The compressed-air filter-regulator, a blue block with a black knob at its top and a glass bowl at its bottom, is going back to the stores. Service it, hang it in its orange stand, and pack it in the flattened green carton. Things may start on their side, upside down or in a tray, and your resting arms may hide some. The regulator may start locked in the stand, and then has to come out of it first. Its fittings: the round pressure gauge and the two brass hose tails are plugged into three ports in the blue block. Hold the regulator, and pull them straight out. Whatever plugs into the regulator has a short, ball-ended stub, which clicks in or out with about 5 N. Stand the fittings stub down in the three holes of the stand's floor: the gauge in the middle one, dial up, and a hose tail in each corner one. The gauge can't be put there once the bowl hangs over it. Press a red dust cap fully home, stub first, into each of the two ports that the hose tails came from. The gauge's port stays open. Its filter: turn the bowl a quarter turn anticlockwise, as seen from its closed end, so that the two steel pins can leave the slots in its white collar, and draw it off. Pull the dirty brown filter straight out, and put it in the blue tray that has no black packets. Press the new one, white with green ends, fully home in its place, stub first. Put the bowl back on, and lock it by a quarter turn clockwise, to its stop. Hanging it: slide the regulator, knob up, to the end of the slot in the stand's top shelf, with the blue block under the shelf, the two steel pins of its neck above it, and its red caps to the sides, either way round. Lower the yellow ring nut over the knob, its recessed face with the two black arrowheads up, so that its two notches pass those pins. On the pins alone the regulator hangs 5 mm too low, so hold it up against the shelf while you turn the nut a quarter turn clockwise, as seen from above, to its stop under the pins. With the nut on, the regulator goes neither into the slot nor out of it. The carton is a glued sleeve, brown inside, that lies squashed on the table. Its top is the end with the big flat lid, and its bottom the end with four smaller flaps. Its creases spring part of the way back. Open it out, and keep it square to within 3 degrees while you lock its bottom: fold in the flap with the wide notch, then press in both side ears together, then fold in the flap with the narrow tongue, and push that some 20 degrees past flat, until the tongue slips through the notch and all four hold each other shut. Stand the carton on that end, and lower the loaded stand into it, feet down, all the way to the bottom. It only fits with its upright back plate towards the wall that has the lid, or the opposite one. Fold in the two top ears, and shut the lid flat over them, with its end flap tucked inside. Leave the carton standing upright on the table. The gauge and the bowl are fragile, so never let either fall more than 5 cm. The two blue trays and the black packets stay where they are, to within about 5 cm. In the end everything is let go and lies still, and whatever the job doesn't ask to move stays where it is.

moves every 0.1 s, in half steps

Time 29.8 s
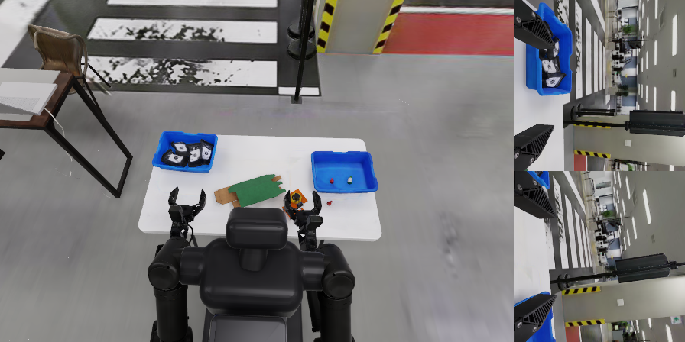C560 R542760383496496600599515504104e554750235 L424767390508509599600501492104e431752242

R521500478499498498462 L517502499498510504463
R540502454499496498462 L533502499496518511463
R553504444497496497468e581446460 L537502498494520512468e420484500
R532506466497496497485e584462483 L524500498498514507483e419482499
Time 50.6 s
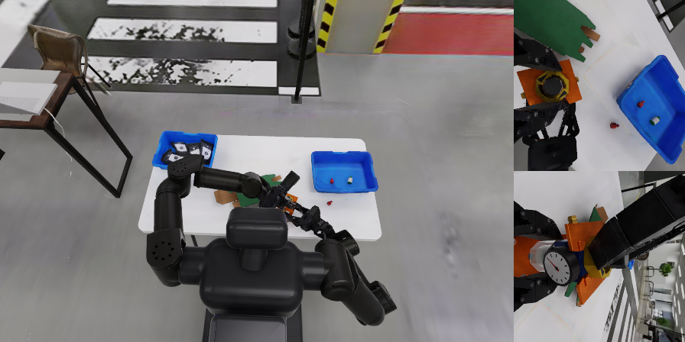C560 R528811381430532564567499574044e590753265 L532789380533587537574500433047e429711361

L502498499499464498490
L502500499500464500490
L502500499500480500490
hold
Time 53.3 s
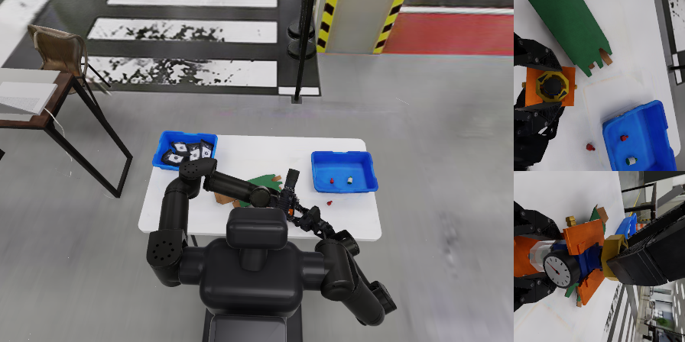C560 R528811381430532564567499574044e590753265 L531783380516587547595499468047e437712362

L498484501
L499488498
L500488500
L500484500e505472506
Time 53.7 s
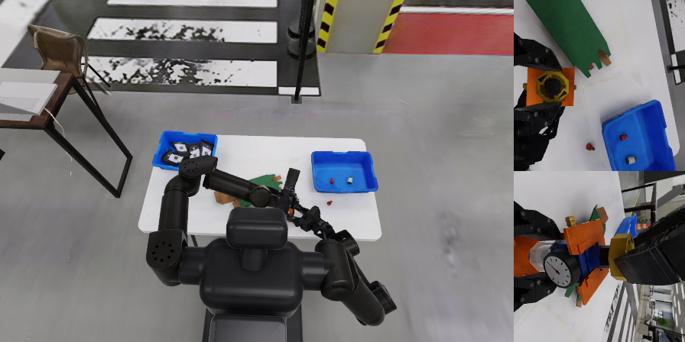C560 R528811381430532564567499574044e590753265 L531781380516587547595500468047e438708362

L501484502e505468506
L500486500
L500488497
L500488497
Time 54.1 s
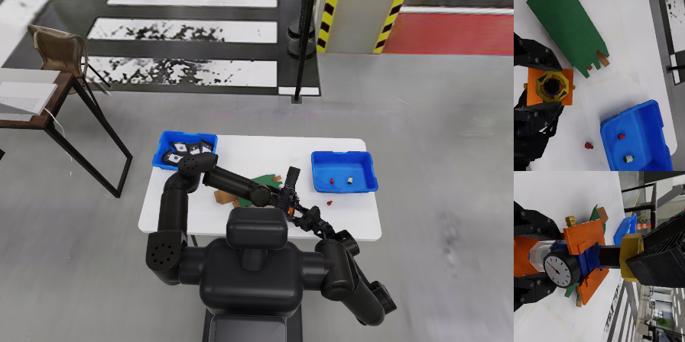C560 R528811381430532564567499574044e590753265 L531779380516587547595500468047e438704363

L502490499e504480502
L503492500e504482502
hold
hold
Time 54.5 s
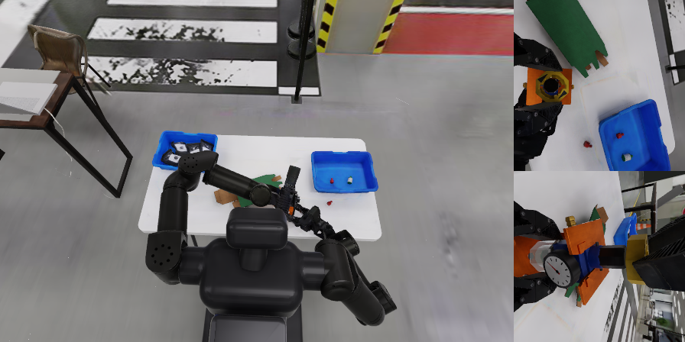C560 R528811381430532564567499574044e590753265 L531778380516587547595500468047e437702363

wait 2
L474496493498504501490
L448490490498506501490
L431502494501506502490
L431516492502508499490
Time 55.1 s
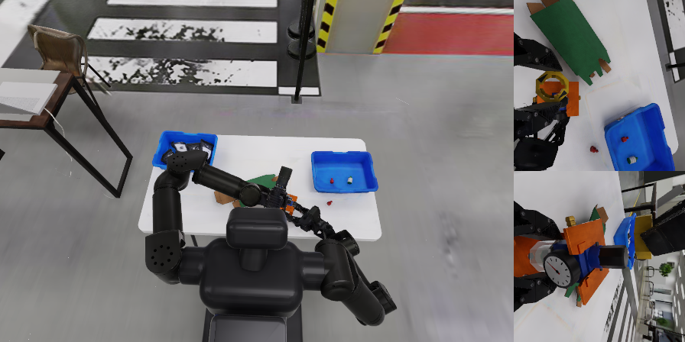C560 R528811381430532564567499574044e590753265 L522777378519587547593500464047e428700363

L429526488500508500490e437480492
R500498500 L430528490500506503490e443478490
L431528494501506502490
R501498502 L434532492500506500490
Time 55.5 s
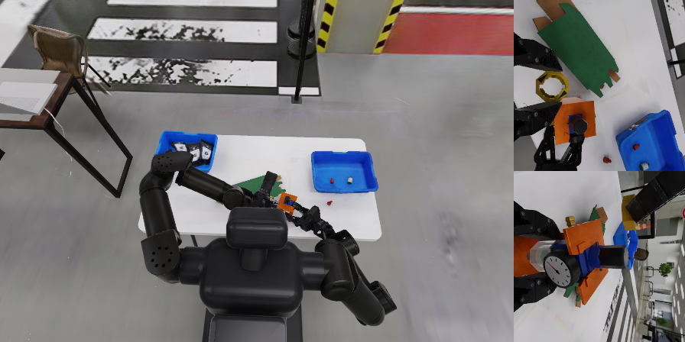C560 R527810381430532564567499574044e590753265 L508783376521586546591499459047e415698361

R504498499 L436538491500506503490
R507498499 L437542489500506503490
R509498498 L440542490498506501490
R509498498 L443548490
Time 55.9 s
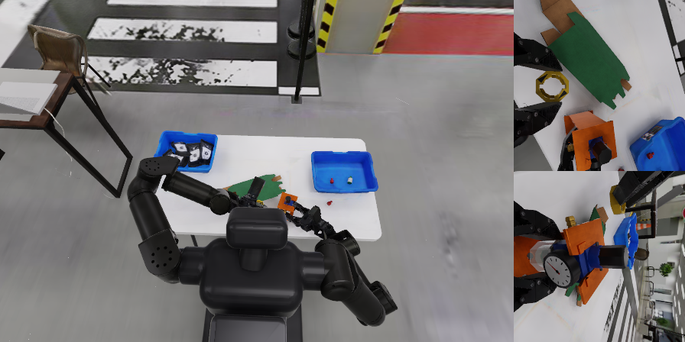C560 R528810380430532564567499574044e590753265 L497791375523586545589500454047e405700357

R510498497 L444552491498504501490
R510500497 L446552487498506501490
R507500499 L446552490
L446556490498504501490
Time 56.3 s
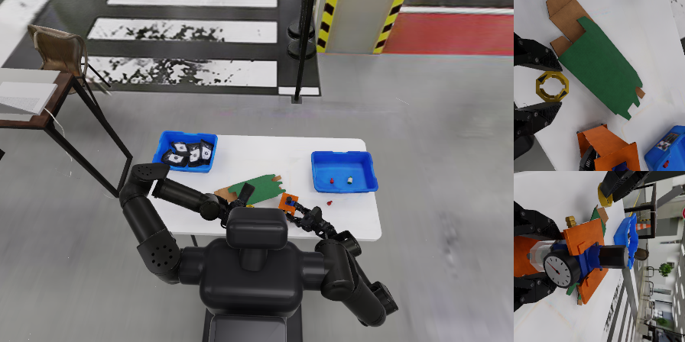C560 R529810380430532564567499574044e591752265 L487801373525586544587500451047e397703352

L447556492498504501490
L445554493500504503490
L451552491
L455546493500502503490
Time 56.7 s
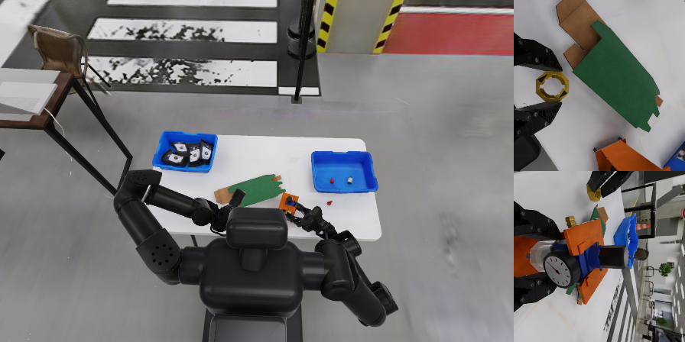C560 R530810380430532564567499574044e591752265 L478811371526587543585500448047e392706348

L465536495
L476530499
L486528499500500500490
L489524499
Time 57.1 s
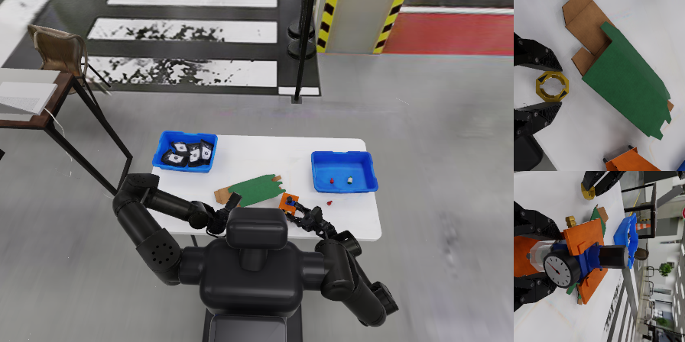C560 R530810380430532564567499574044e591752265 L474817371526587543585500447047e390708346

L490520498
L492516499
L494516499
L494516499
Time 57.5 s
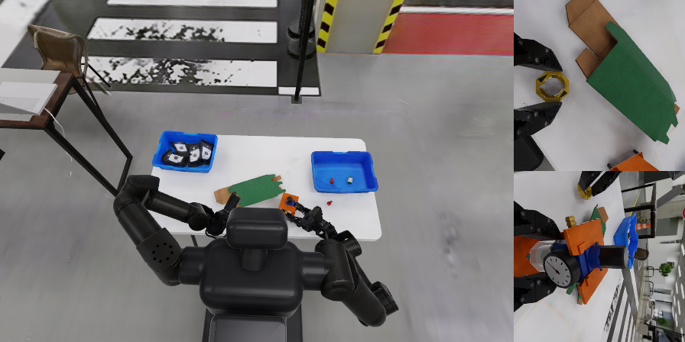C560 R530810380430532564567499574044e591752265 L473820371526587543585500447047e390709346

L494516499
L496512498500502500490
L497506500
hold
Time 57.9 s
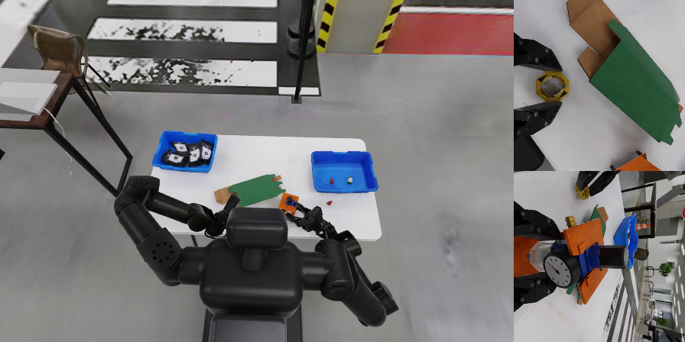C560 R530810380430532564567499574044e591752265 L472822370527587542584500446047e390710346

hold
hold
R500504500 L498506501
R500506500 L500512500
R500504500 L500516497
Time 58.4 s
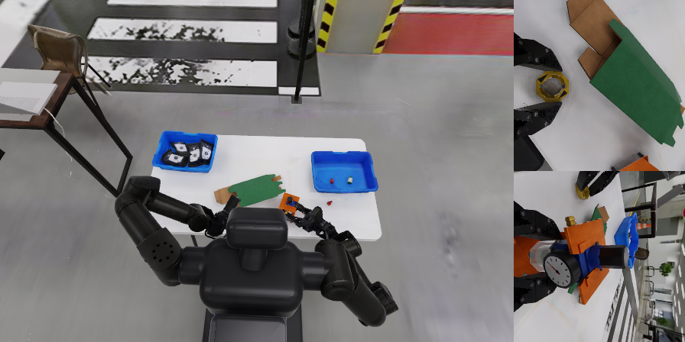C560 R530811380430532564567500574044e591752265 L472823371526587542584500446047e391711346

L500516497
R500500497 L499510498500500500517
R505500496 L500506500498500501517
R507502496 L499504498498500501515
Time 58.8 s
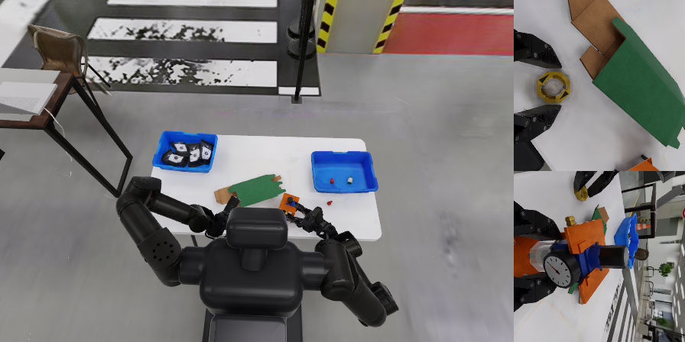C560 R531811380430532564567500574044e591752265 L472825370526587542584501446059e391712346

R512502498 L502500499500500500507
R510502497 L498478494
R510502497 L496464488
R507502496 L491462489
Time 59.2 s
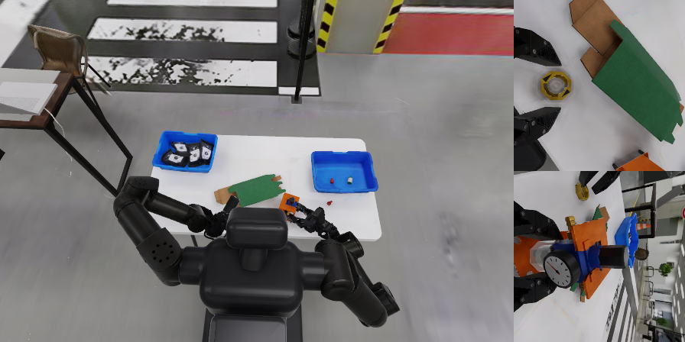C560 R532811379430532564567500574044e591752264 L471821369526587542584501446063e389710345

R504500499 L494478492
L493482495
L492482494
L493482495
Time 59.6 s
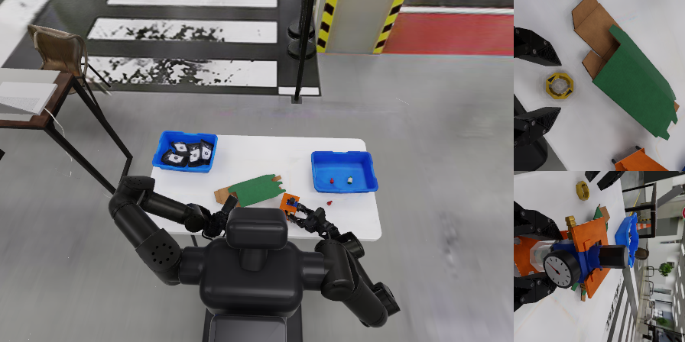C560 R533811379430532564567499574044e592751264 L470817368526587542584500446063e387707344

L495486494
L495486494
L493486495
L495486497
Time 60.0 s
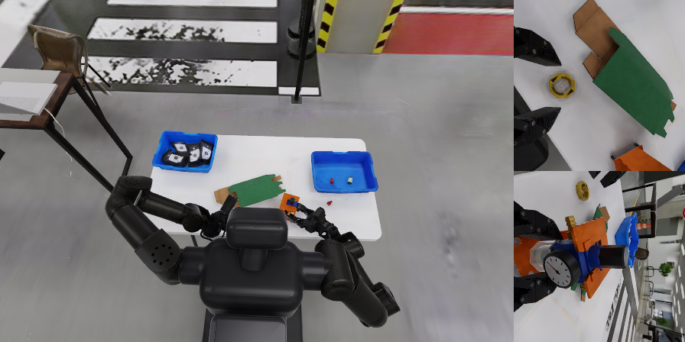C560 R533811379430532564567499574044e592751264 L470814366526587542584500446063e385705343

L495488497
L497494497
hold
hold
hold
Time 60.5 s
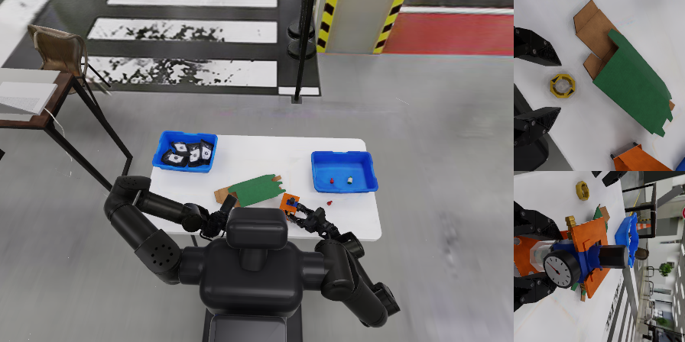C560 R533811379430532564567499574044e592751264 L470813366526587542584501446063e384704342

R506502498 L499472506504508502480
R512502496 L500442510508518504480
R512502496 L504434515511518504485
R512500496 L504434515513516503494
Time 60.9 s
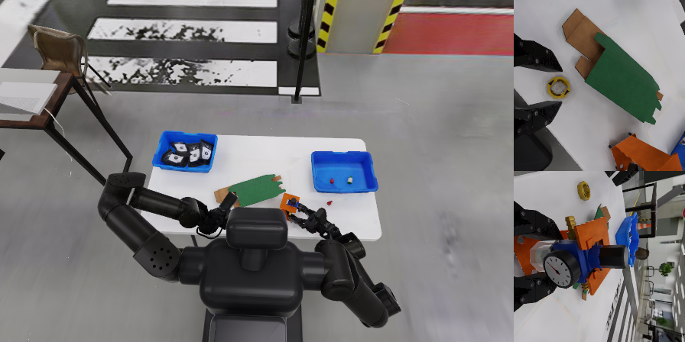C560 R534811378430532564567499574044e592751264 L470803367529585544578506438045e382697341

R515500496 L504430515511518504500
R515502496 L504436515510518502500
R515502496 L505432516513518503500
R516500495 L504428517514518504500
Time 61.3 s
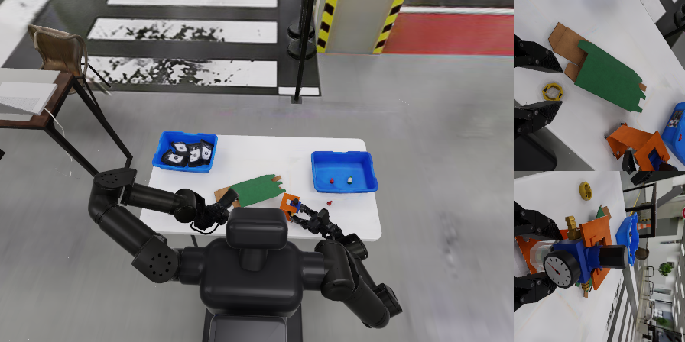C560 R537811378430532564567499574044e593750263 L470790369532583545569513428044e379689337

R515500496 L505434516510518502500
R518502493 L508430519511518501500
R522502492 L508420522515518503500
R522502492 L508426519513518503500
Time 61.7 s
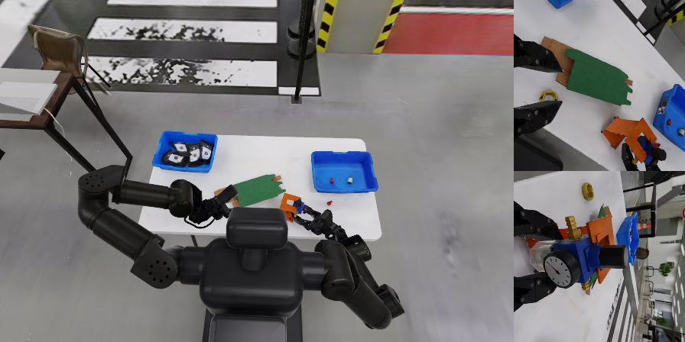C560 R540811376430532564567499574044e594749263 L471777371536581546558519421044e376681333

R522502492 L508426519513518503500
R524502491 L508422522515518503500
R523502494 L509428521514518501500
R523502494 L508426519513518503500
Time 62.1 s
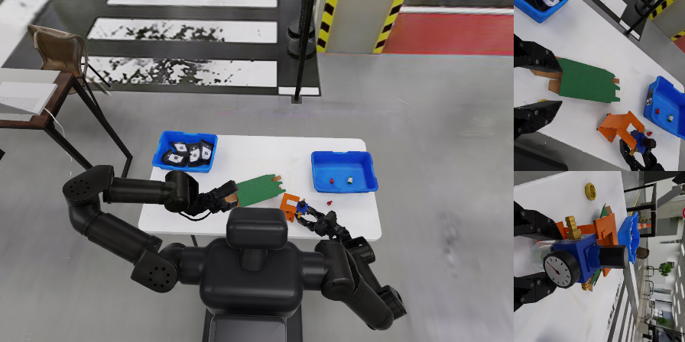C560 R545811375430532564567499574044e595748262 L471765373539580546546526415044e374675327

R522500492 L508424519513518503500
R522502492 L508428519514516501500e489488473
R515502496 L504454515511510501500
R506502498 L506462511508508501500
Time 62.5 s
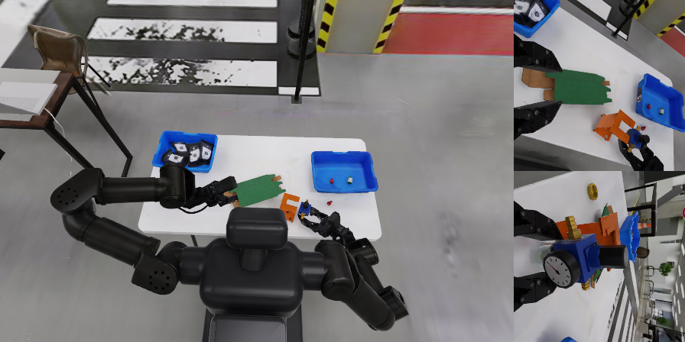C560 R548811374430532564567499574044e596747262 L472755375542578547537532413044e373673323

L505462509506510501500
L506460513507508499500
L503466513508506501500
L503472510506506501500
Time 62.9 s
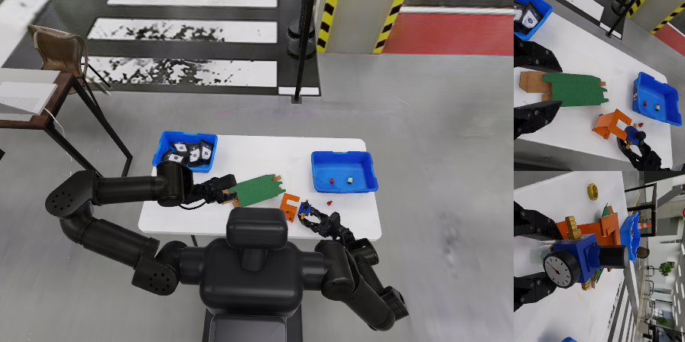C560 R548811374430532564567499574044e596747262 L472749375544577546532535412044e372671321

L505474509506504501500
L505476509507504499500
L504476507504506499500
L502478506504504499500
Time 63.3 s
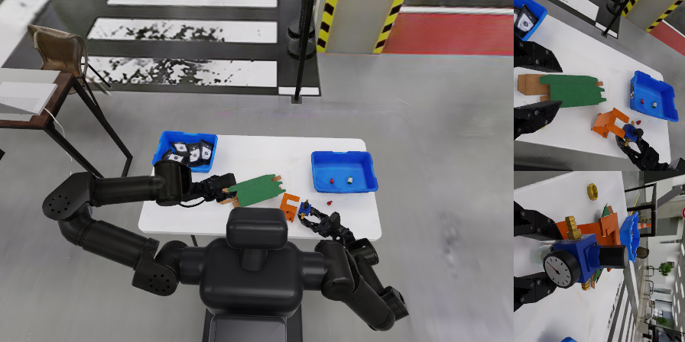C560 R548811374430532564567499574044e596747262 L472746376546576546529536411044e371671320

L502480509
L502486506
L503490503
L503492503
